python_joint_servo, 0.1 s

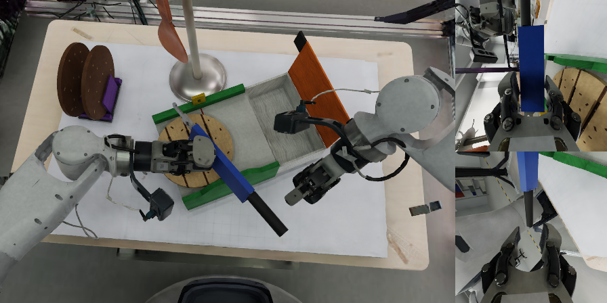R joints 0 -47 -3 -90 43 4 85, 338 -72 226, -44 55 -71, 49 -52 -71, 40. L joints 65 -44 -48 -89 131 -4 57, 407 88 178, 8 -98 -20, -17 18 -97, 53. Camera 192 37 906, 31 2 -95, 8 -100 0
right.servo_j([-0.002, -0.821, -0.056, -1.566, 0.755, 0.067, 1.488])
right.gripper.move(0.040)
left.servo_j([1.127, -0.768, -0.832, -1.561, 2.295, -0.066, 0.993])
left.gripper.move(0.053)

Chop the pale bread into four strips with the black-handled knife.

right.servo_j([0.015, -0.883, -0.123, -1.515, 0.805, 0.036, 1.484])
left.servo_j([1.127, -0.768, -0.832, -1.561, 2.295, -0.065, 0.993])
left.gripper.move(0.011)
